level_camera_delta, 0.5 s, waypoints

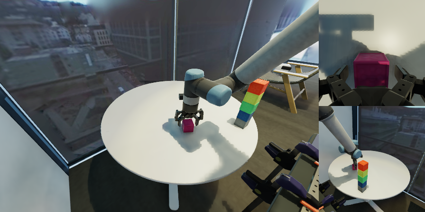R 138 471 491, 0 100 0, 100 0 3, 85. Camera 505, -2 57 82, 100 4 0

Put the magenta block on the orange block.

R500501499500500500458
